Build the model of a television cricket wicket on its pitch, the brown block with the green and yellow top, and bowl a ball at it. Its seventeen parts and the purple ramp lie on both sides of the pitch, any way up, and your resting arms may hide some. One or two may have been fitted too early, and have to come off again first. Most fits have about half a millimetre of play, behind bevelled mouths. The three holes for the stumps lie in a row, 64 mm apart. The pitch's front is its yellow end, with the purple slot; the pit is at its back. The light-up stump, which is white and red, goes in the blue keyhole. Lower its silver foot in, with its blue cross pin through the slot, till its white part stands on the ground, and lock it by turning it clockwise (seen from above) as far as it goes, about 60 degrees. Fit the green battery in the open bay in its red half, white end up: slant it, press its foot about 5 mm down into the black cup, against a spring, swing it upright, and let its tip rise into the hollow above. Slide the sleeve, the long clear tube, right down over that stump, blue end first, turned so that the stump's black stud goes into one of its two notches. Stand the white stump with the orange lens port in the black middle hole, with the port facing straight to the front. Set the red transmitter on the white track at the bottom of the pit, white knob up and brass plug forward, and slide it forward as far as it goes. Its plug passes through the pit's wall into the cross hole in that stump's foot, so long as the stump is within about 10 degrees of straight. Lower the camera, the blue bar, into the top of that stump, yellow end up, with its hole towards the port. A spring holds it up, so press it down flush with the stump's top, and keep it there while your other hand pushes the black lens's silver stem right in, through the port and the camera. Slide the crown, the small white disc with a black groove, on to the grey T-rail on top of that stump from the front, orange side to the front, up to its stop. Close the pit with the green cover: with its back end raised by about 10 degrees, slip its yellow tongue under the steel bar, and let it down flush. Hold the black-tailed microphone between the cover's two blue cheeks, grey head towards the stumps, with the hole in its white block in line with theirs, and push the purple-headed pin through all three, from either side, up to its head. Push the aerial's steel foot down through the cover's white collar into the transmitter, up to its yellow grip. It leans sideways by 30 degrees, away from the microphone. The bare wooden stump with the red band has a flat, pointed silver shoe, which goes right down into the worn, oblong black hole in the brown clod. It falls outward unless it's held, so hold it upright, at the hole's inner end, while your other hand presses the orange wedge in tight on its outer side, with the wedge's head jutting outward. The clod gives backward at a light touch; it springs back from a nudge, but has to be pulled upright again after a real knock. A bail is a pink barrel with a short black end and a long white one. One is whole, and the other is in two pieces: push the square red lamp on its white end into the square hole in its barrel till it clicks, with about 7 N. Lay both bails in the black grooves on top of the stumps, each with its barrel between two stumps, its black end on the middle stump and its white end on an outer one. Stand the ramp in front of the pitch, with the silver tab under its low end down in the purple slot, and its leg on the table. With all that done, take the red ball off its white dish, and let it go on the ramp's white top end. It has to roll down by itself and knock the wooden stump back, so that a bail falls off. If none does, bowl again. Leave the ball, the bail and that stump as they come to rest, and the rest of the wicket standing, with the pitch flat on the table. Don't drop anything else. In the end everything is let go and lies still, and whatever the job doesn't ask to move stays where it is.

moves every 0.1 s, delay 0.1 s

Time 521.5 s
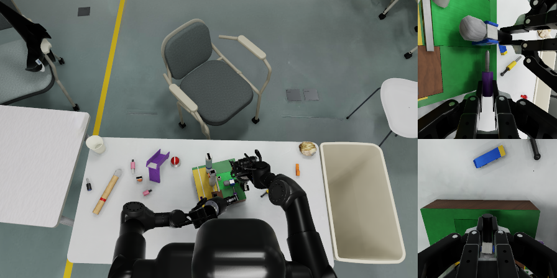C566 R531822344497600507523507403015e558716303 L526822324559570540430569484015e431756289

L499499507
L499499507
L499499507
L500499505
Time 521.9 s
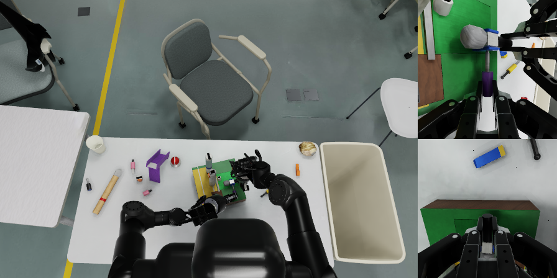C566 R531822344497600507523507403015e558716303 L526822326560570540430569484015e431756290

L499500504
L499500503
L499500502
L499500502
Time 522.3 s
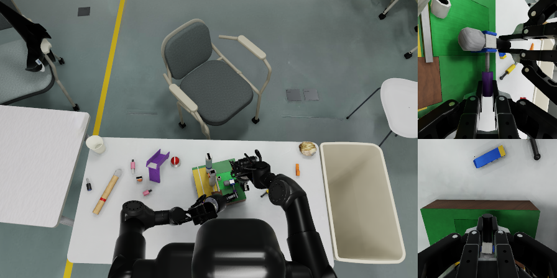C566 R531822344497600507523507403015e558716303 L526821327560569540430570484015e431756290

L499500502
L499500502
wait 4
L498500505
L498500509
L497500510
L499500506
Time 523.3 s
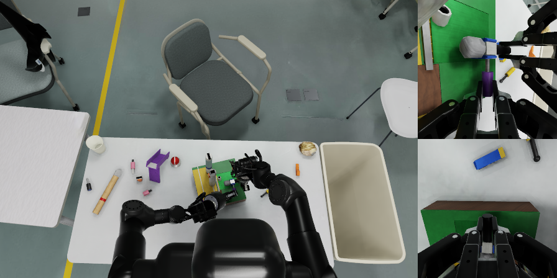C566 R532822344497600507524507403015e558716303 L525821330560569540430570484015e431755290

L499500505
L499500506
L499500504
L498499504
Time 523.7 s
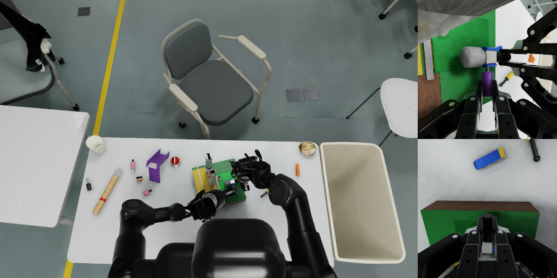C566 R532822344497600507524507403015e558716303 L525821332560569540430570484015e431755291

L498499505
L498499504
L498499503e498503497
L499499502e498503496
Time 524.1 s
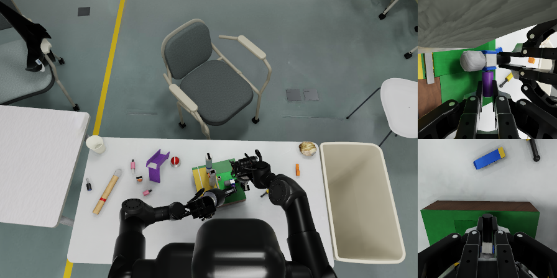C566 R532822344497600507524507403015e558716303 L524821333560570540430569484015e431754291

hold
hold
hold
L499499503
L498499505
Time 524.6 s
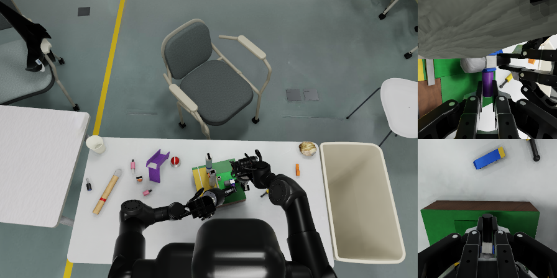C566 R532822344497600507524507403015e558716303 L524821333560570540430569484015e431755290

L498499504
L498499503
L498499503
L498499503
L499499503
L499499503
L499499503
L499499503
L499499503
L499499503
L499499503
L499499503
L499499503
R500500499500500500514 L499500502
R500500499500500500510 L500500500
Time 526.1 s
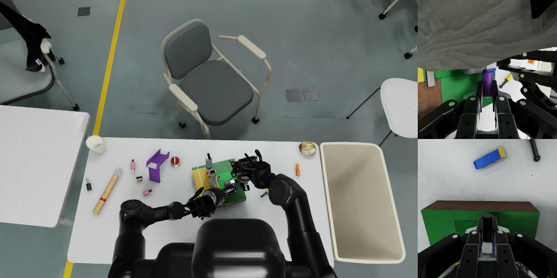C566 R532822344497600507524507403016e558715303 L524821333560570539430570484015e431755290

R500487498500500500507 L500500500501500500514
R500473500 L500500500500500500510
R502469501501505501500 L492492495500500500507
R503471503502509502500 L488483486
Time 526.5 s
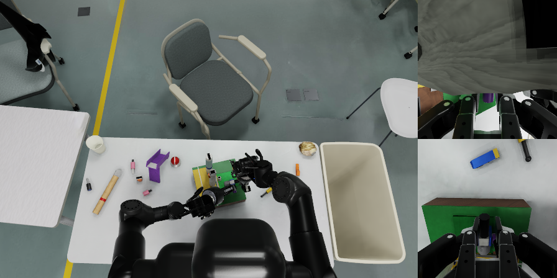C566 R532816342498600506523506403025e561710304 L523820334559569541430570484024e429755290

R509479501503514502500 L482480485
R513485502505518503500 L480481486500501501500
R517490499504518503506 L473486489
R518491500503516503506 L469489491500501502500
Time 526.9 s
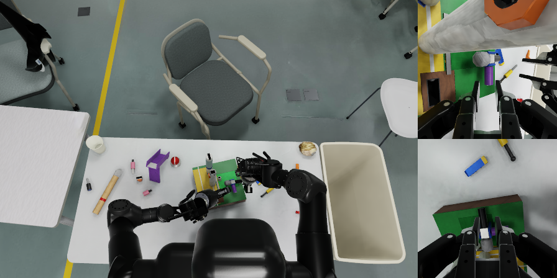C566 R536810340496600509502509400026e569702304 L515812329559569541430569484024e420751290

R515493501503513502500 L470494492
R513495501503512502500 L470497492
R512497499502512502500 L466499492
R513497500502513502500 L463499493499501501500
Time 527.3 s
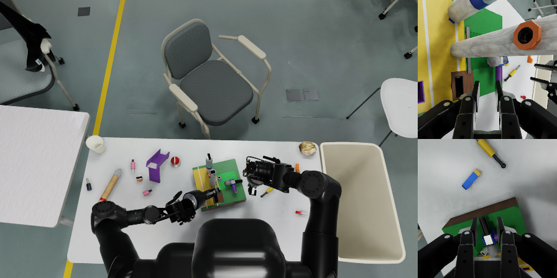C566 R543808338495599512480511403030e578701303 L501809328558570541428568485024e408746287

R508497502502508501500 L476500494e482487493
R508497502502508501500 L477501494
R508497501503512502500 L472501493
R510498501503514502500 L463502493
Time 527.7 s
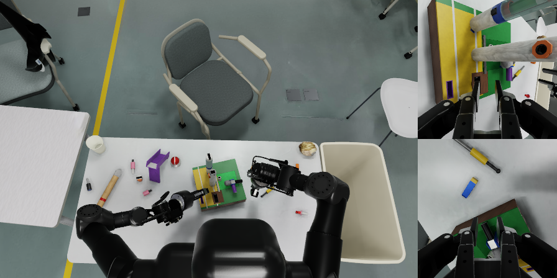C566 R546808337495599514469512406030e583701302 L491808327558570541428568486024e400741283

R507498502502508501500 L476503493
R507498502502508501500 L476503493
R508498501502511501500 L472502492
R511499500502513501500 L463504493
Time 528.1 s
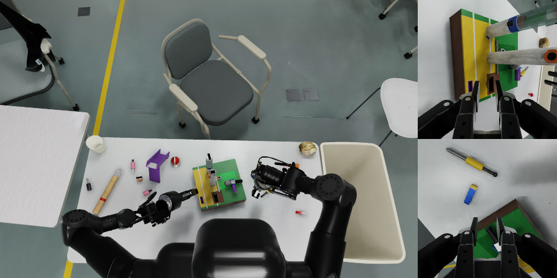C566 R549808335495599516453512413030e588702300 L478808326558570541428568486024e392734277

R507498502502508501500 L476504494e489494483
R506498502502508501500 L476503495e490494483
R507498502502512502500 L471504493497500499500
R508499500502513502500 L462503496498499499500
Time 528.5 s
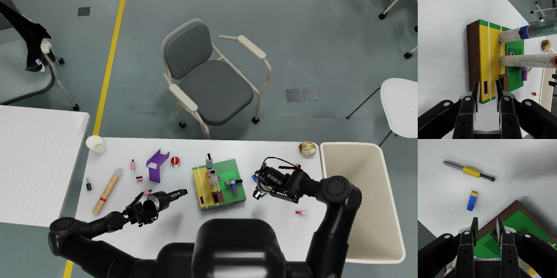C566 R551808334496598518443512419030e591703299 L468808326558570541428568486024e387730271

R505499503502508501500e502498499 L477502497
R505499502502511501500e502499499 L479501495498500499500
R507499502503517501500 L476498494498501497500
R508500500503520502500 L479501497
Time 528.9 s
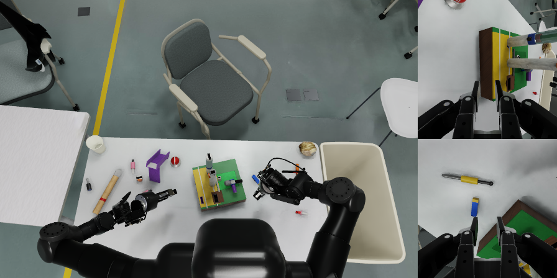C566 R554809332498598520427512433030e594704297 L455808326560569541430570485024e384724267

R508501499502520502500 L494503496
R507501500502520502500 L504501495
R507501500502519502500 L504501495
R507502500502519502500e498496502 L504501495
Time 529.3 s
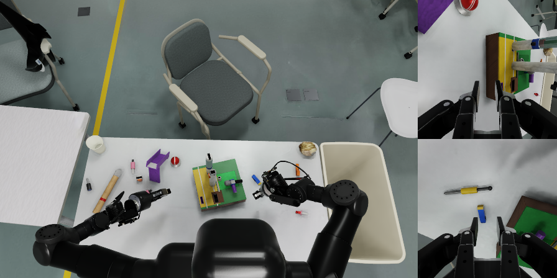C566 R556810331500598521412510454030e596706296 L452808326559570541429569484024e383723265

R508503500502520501500e494494503 L505501495
R507502502503519500500 L505501495e500505496
R506503500502519501500 L503501496e500505495
R506505499502520502500 L503504493
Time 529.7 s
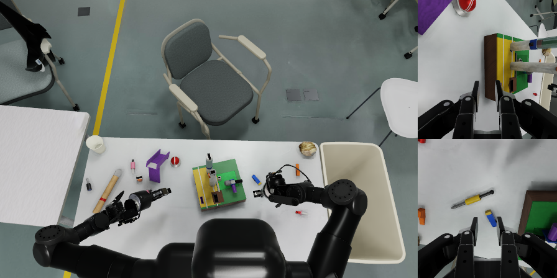C566 R559812329504597522401507485030e595706297 L453807326559569541430569484024e383723264

R507505500502520501500e491495505 L503503495
R509505499502519500500e489495506 L504501497
R508505502502519500500 L504501497
R509507501502519501500 L503501497
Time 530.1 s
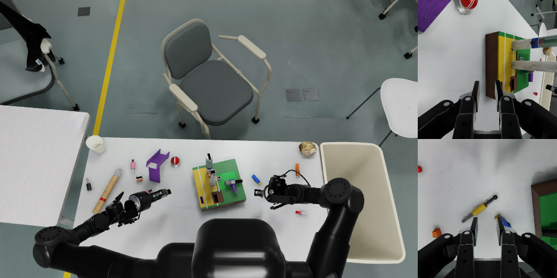C566 R562815327508597521401505514030e593706298 L453808326559570541430569484024e383723264

R510508500502520501500 L503501497
R512508498501520500500e495502502 L503501497
R512508500501519500500e494502503 L503501497
R512509502502519500500 L503501497
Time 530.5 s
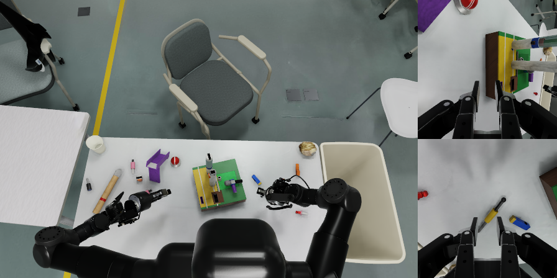C566 R566819325512597519409503541030e593709298 L453808326559570541430569484024e383724264

R513510501502519500500 L503501498
R508506500501512500500 L502501499
R507505501501511500500e491498504
R508506503501513500500e489497506
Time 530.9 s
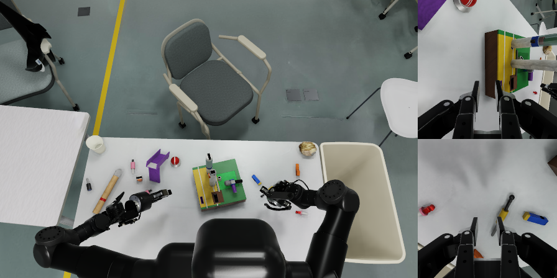C566 R569823324515597518419502558030e593712297 L453808325560569540430569484024e383724264

R508505506502510499500
R505502505502507499500
R503503502501507500500
R502504504501508500500e489498505
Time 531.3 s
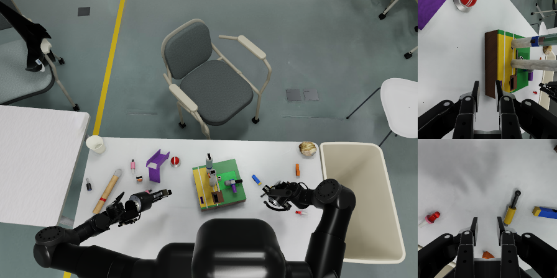C566 R571825324517597517428501569030e590712299 L453808325560569540430569484024e383724264

R503505504501508499500e486497506
R502502508502507499500
R503503505501508500500 Le500504496
R503502504501505500500 Le500504496
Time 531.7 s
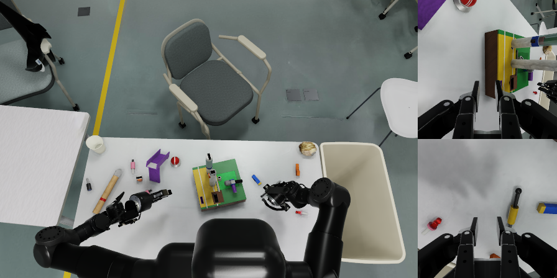C566 R572828324519597515436501577030e587712300 L454808326560569540430570485024e383724264

R501500503e494497503 L500502497
R500498503e494496503 L500501498
R500497504
R500498503
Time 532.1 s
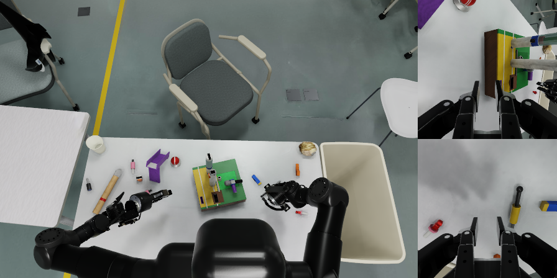C566 R573828324519597515437500578030e586712300 L454808325560569540430570484024e383725263

R500498503
R500498503
R500498503
R500499502
hold
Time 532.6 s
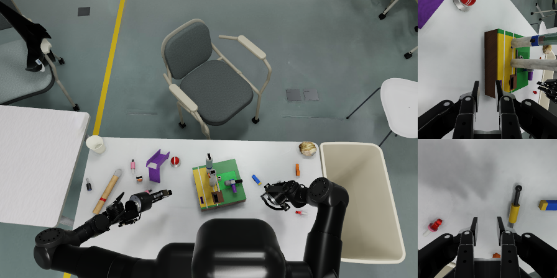C566 R573828325520597515437500578030e585713300 L454808325560569540430570484024e383725263

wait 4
R492504509
R485508518
R481511521
R483511518e472511504
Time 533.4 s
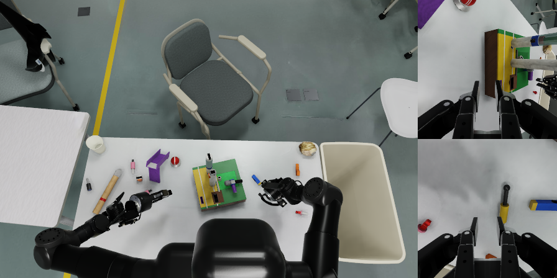C566 R569829330520597516437500578030e582715301 L454808325560569540430570484024e383725263

R488508511e477506503
R495509508501498499500
R500512505
R501514502
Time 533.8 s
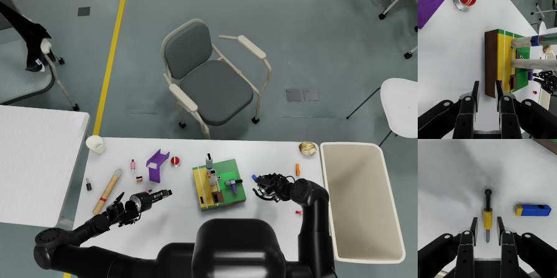C566 R565833335520597516437500578030e574718302 L454808325560570540430570484024e383725263

R501512502
R501509501
R501507500
R502507500
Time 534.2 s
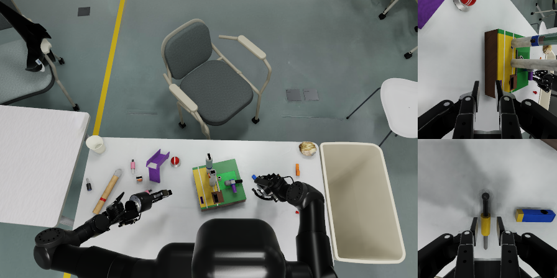C566 R565837336520597516437500578030e572723301 L454808325560570540430570484024e383725263

R503508500
R503508500
R502506499
R501503499499500500470
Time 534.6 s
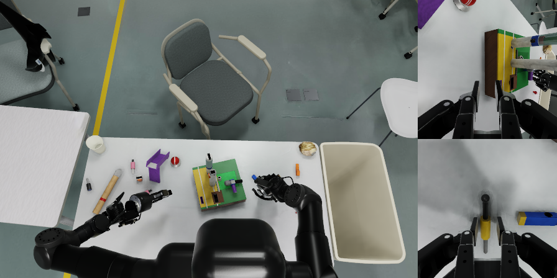C566 R566840337520597516437500578030e571725300 L454808325560570540430570484024e383725263

R501501499499500500470e495499501
R501501499500500500483
R500500499500499500487
R500500499500500500487
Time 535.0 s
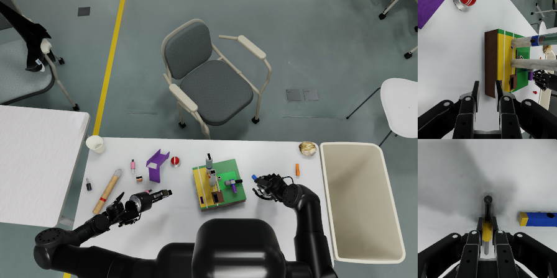C566 R566840337520597515437501577015e571725300 L454808325560570540430570484024e383725263

R500501499500500500487
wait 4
R500488500
R500475500
R500470504501506505490
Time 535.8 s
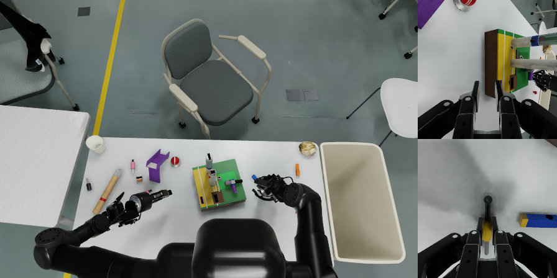C566 R566838336519597515436501577015e572723301 L454808325560570540430570484024e383725263

R499473505501511510490
R499475508501514512490
R496476510501515513490
R494477511502514513490
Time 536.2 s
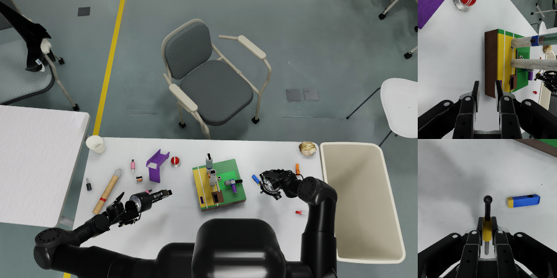C566 R564828337508599513450492586015e580713302 L454808325560570540430570484024e383725263

R494478511502514514490
R492478513501514514490e514486497
R491478515501514513490e511487497
R489479517502513513490
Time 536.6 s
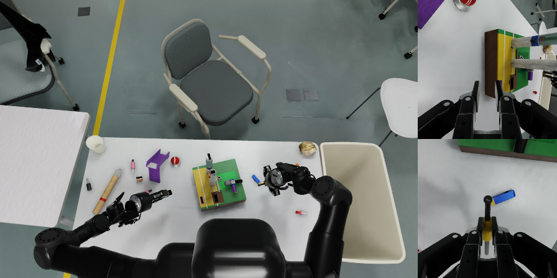C566 R560819341491598515471483594015e588708300 L454808325560570540430570484024e383725263

R489482516501514514490
R489484516501515513490
R487485516500515513490
R485487517500514513490
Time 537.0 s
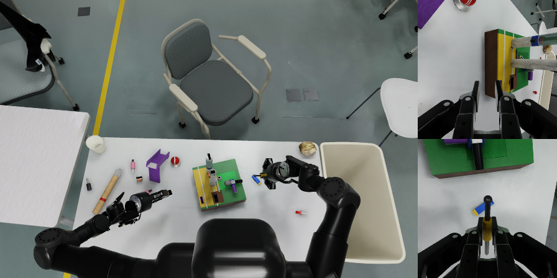C566 R554812348475595520495478598015e592707298 L454808325560570540430570484024e383725263

R485489516500514513490
R483491514500514514490
R482492515500514514490
R480494514499514513490
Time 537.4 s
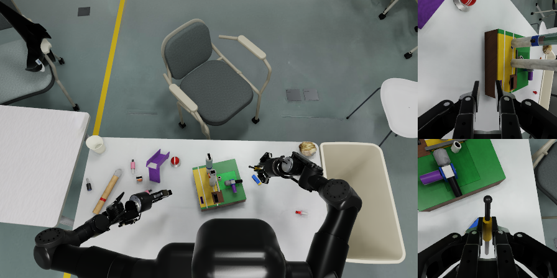C566 R547808354462589526520480596015e594710297 L454808325560570540430570484024e383725263

R478495513498514513490
R474497511497514513490
R472498510497514513490
R467498508497514513490
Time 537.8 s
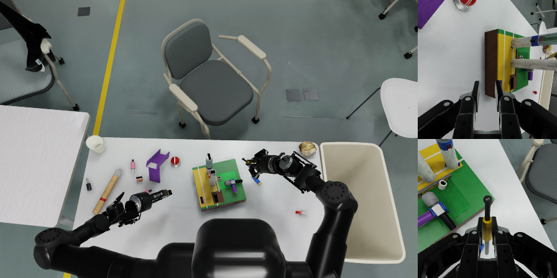C566 R538805360451581533543489590015e593715297 L454808325560570540430570484024e383725263

R465498507497513513490
R463498503496512513490
R463499501496512512490
R474499500497508508490
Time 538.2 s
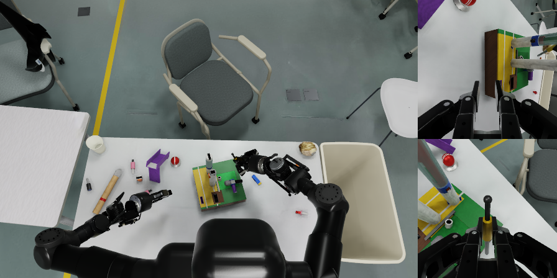C566 R522804364444572542563504578015e588722297 L454808325560570540430570484024e383725263

R475500497497506507490
R476499498497507507490
R475499495496506507490
R481499497497505505490
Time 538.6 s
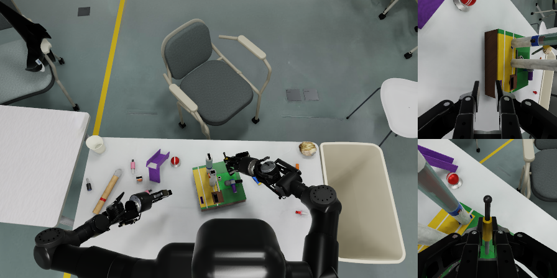C566 R514804363442568544568513572015e586726297 L454808325560570540430570484024e383725263

R485501496498504504490
R488503495498503504490
R490502495498503504490
R492501497499503503490
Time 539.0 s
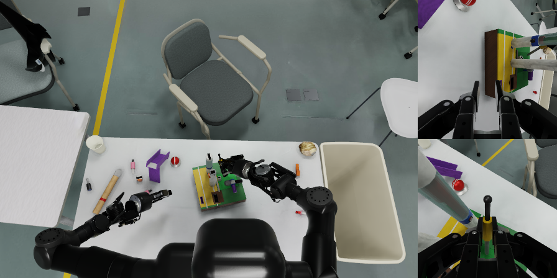C566 R508805361440567545572519567015e583729296 L454808325560570540430570484024e383725263

R492501497499502503490
R492501497499502503490
R492501498499502503490
R494501498499502503490
